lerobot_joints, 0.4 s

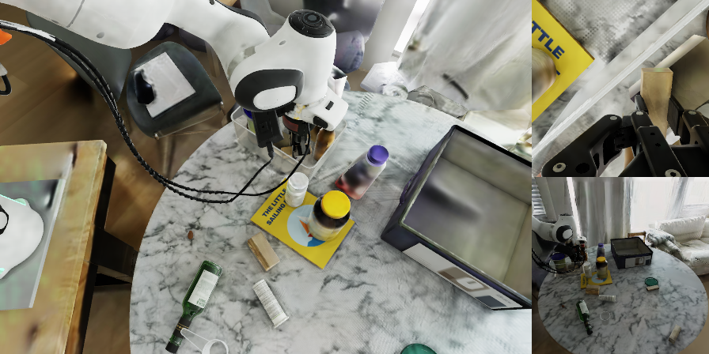R joints 14 40 0 -96 -1 138 8, 664 171 45, 1 0 -100, -11 99 -1, 25. Camera 561 -215 661, 4 45 -89, 100 -7 0
{"j1.pos": 14.5, "j2.pos": 39.6, "j3.pos": 0.2, "j4.pos": -96.0, "j5.pos": -0.9, "j6.pos": 137.8, "j7.pos": 7.8, "grip.pos": 28}

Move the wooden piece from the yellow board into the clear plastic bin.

{"j1.pos": 14.5, "j2.pos": 40.0, "j3.pos": 0.3, "j4.pos": -95.6, "j5.pos": -0.8, "j6.pos": 137.7, "j7.pos": 7.9, "grip.pos": 0}
